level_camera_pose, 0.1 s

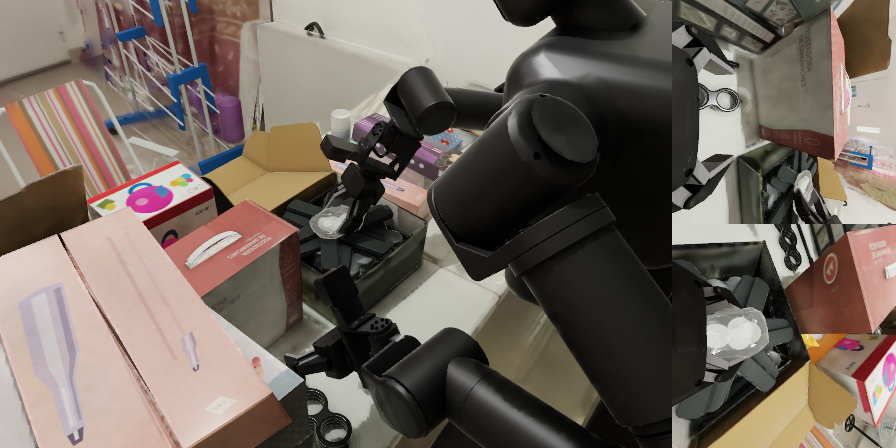R 0 694 855, -54 83 -16, -34 -4 94, 67. L -40 699 549, -54 60 59, 74 1 67, 107. Camera 830, 0 64 77, 100 0 0
R500673464446583484466496594067 L490675387446560559574501567107

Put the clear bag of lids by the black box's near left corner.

R500672464446583484466496594059
